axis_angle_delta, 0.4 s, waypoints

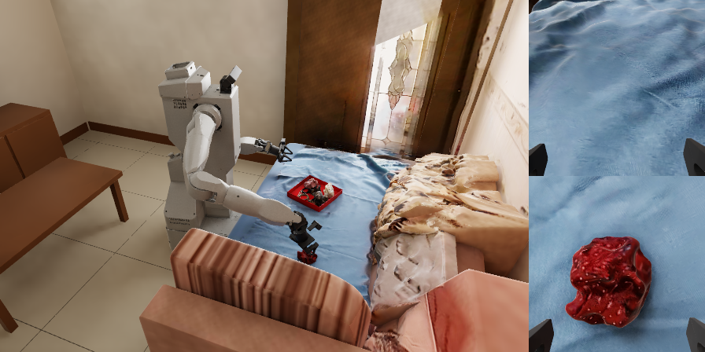R 580 -608 98, 25 21 -94, 67 -75 1, 89. L 445 244 73, 94 0 -34, -1 -100 -2, 89. Base. Camera 546 -1788 1302, -11 82 -56, 99 14 0

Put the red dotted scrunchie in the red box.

right position: 1.0 1.6 -6.8; rotation: -0.02 0.12 -0.99 7.5; gripper: 9.0
left position: 0.0 0.0 0.0
